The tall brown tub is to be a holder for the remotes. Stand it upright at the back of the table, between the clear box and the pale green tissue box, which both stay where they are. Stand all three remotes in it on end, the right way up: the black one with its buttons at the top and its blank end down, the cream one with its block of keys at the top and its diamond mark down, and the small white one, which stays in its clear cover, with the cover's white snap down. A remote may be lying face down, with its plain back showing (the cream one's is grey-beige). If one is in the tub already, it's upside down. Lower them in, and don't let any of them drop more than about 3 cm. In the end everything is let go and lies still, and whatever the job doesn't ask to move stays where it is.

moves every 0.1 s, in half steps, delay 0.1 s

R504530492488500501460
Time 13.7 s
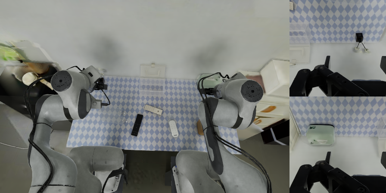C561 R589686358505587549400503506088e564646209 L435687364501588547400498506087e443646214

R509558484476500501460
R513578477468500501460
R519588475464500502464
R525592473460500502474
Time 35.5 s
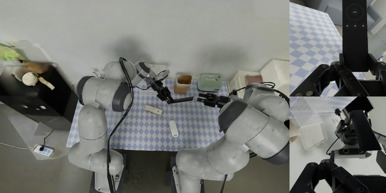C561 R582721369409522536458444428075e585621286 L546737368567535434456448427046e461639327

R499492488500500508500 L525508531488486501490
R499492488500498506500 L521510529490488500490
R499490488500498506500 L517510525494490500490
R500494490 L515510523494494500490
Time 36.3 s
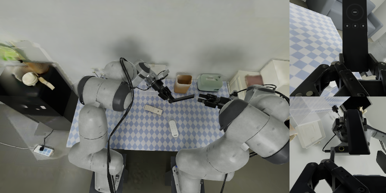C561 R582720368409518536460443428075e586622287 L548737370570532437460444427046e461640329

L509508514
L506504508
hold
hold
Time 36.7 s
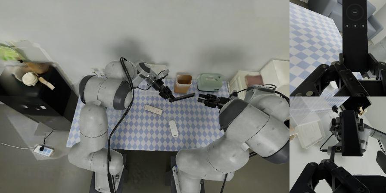C561 R582720368408518536460443428075e586622287 L549739372571531437461443428046e461642330

L498496498
L498496496
L498498496
L498498496
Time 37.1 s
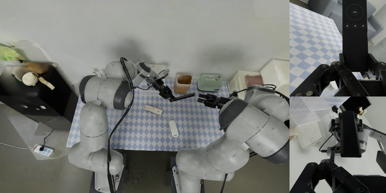C561 R582720368408518536461443428075e586622287 L549739372571531437461443428046e461642331

L498498496
L498498496
L498498496
L498498496
R484502511 L498498496
R473506519 L498498496
R463510526 L498498496
R461512532 L498498496
R473510529 L498498496
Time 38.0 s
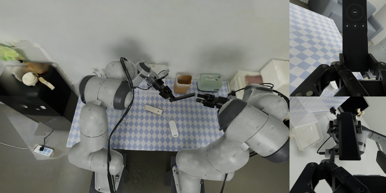C561 R579720368407518533463443427075e585622288 L549738373571531437461443428046e461642331

R479510529500506500500 L498500496
R483510527500508500500 L498500496
R483512527500508500500
R483514527500508500500
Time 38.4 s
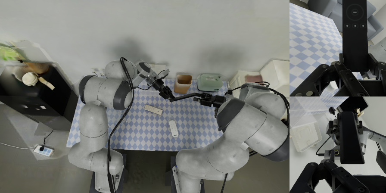C561 R576721370407518533463443427075e585622288 L549738372571531437461443428046e461642330

R483512527500506498500
R483512525500506498500
R485512525500506498500
R489510523500508498500
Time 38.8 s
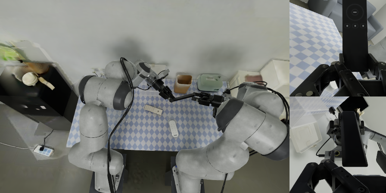C561 R573721372407518532463443427075e584622289 L549738372571531437461443428046e461641330

R493510520500508498500
R495508518500508500500
R497506518502508500500
R497506518502506500460
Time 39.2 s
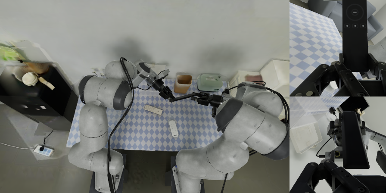C561 R573722372407518533463443427075e584622289 L549738372571531437461443428046e461641330

R497506516500506498460
R497508514500506498460
R498506508500504500460
R498502504500502500460
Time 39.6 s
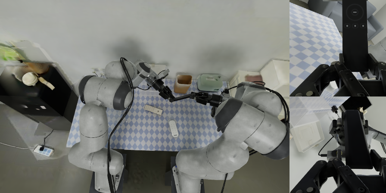C561 R572722374408518535461443427046e584622289 L549739373572532438462443427046e461641330

R502502504500502500460 L500496494
R502502504500502498460 L502496494
R502502504500502498460 L502496494
R502502504 L502496494
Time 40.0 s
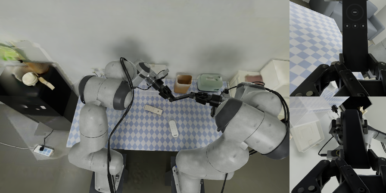C561 R572722374408518535461443427046e584622289 L549739373572532438462443427046e461641330

R502502504 L502496494
R502502504 L502496494
R502502504 L502496494
R502502504 L502496494
R502502504 L502496494
L502496494
L502496494
L502496494
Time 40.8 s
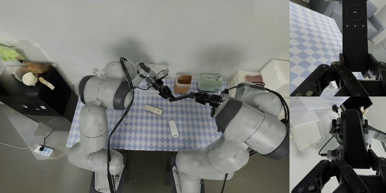C561 R572722374408518536460443428046e584622288 L549739373572532438462443427046e461641330

L502496494
L502496494
L502496494
R502502502 L502496494
R502502502 L500498494
R502502502 L500498496
R502504502 L500498496
R502504504 L500498496
R502504504 L502498496
R502504504 L500498496500502498529
R502504504 L500498496500502498529
R502504504 L500498496500502498529
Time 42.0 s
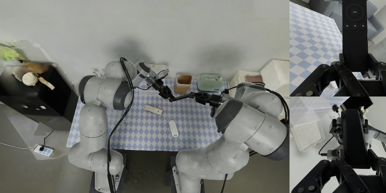C561 R572722374409518536460444428046e584622288 L549738372571531437462443427049e461641330

R502504502 L500502502500500500521
L500506508502498502512
L497508514
L497508516
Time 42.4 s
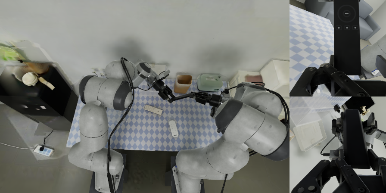C561 R573722374409519537459444428046e584622288 L549737370570529435459442429075e462641330

L497508516
L497508516
L497508516
R500498496 L497508514
R500494496 L499508512
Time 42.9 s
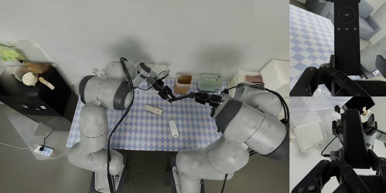C561 R573723375409519537459443428046e584622288 L549737371571530436460443429075e462641330

R500492496 L498506506
R500490496 L500506502
R498490496 L500504500
R512474505498498498490 L472504511504500502500
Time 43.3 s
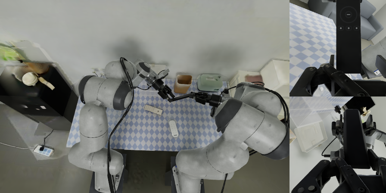C561 R573723375409519537459444428046e584622289 L549738372571531437461443428075e461641330

R527456517494500494490 L447502524508500502500
R531452519494502494490 L439502525508500502500
R520446535489506486490 L427514515516500503500
R506446550485512481490 L422528498522500505500
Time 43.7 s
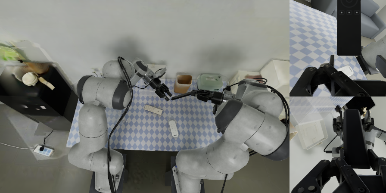C561 R576719378410522536458444429046e583621286 L542739377572535440463446425075e459640329

R494454548483512479490 L431534483522500505500
R479452557483512477490 L433544471526500507500
R473454561481514473490 L430552467530500509500
R475460561481516473490 L432554465530500509500
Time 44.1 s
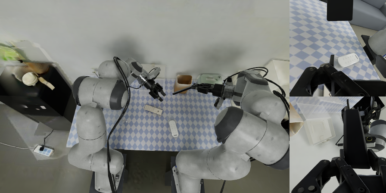C561 R574713388415535539448444435046e580620280 L532746377571544445465455418075e457638327

R475462563481518473490 L428556467532500509495
R477464565479520471490 L427560469534500508495
R481470561481520473490 L431556471532502509500
R483474563481520473490 L433560479535502510500
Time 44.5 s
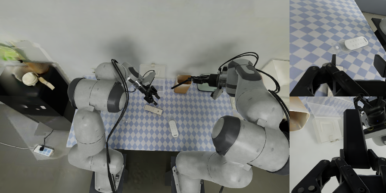C561 R570708397422548540438447443046e578619275 L524754376570554453468466412069e456634323

R485478565481522473490 L433564487535504510500
R491482558481520475490 L442558491532504509500
R491484562481524473490 L444562499532504509500
R493488568479526471490 L446564506534504508500
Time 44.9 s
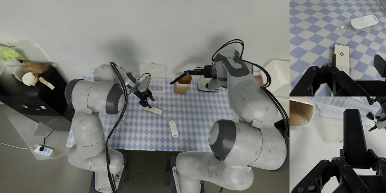C561 R566705407434564540425452454046e575619275 L514766376565567465468482407069e455633320

R497492558483522475490 L458550506526504505500
R501498562483526473490 L466548510524504505500
R509506568483530469490 L471548515522502503500
R521512567484534465490 L477546515520502503500
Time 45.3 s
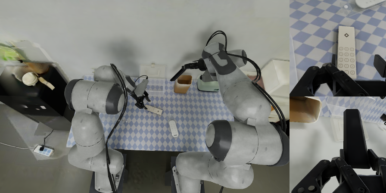C561 R564703413446575540416459464046e573619277 L508772378562573472467493406069e455633321

R523516567486536463490 L484542511514502501500
R533522561490536462490 L492530504508502500500
R540524552492536464490 L498520500
R536518540497528474490 L502514498
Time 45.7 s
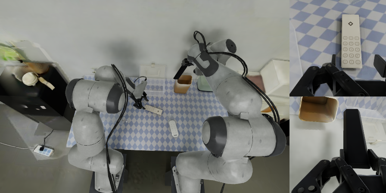C561 R567707422472587540404478482046e572619282 L505777380560577477465499406069e455633322

R536516532499526478490 L504510498
R537512528499524480490 L504510498
R535510526499524480490 L504510498
R529506523501520486490 L502508498
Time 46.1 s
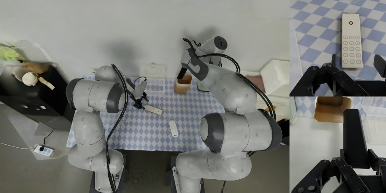C561 R571710425487591539401489492046e571620285 L505777380561576478466500406069e455634322

R525506523501518488490 L502504498
R525506521501516488490
R527506521501516488490
R523504519504514490490
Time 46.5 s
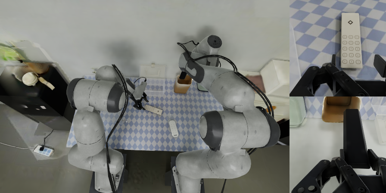C561 R573711426494592539400495497046e571620287 L505778380561576478466500406069e456634323

R521502519504512492490
R519502519504512492490
R517500517504510494490
R513498515504508498490
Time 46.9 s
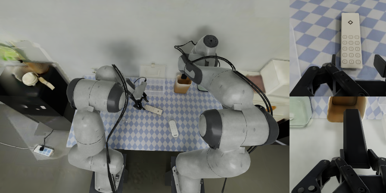C561 R575712427500592539400500501046e571620288 L505778380561576478466500406069e456634323

R511496512504506500490
R511496512504506500490
R510496510504504500490
R508496510
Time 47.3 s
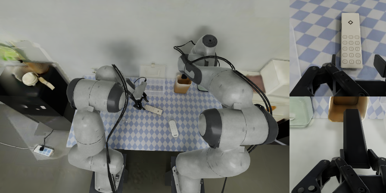C561 R575712428501592539400500502046e571621289 L505778380561576478466500406069e456634323

R508496508
R506498506
R502500504
hold
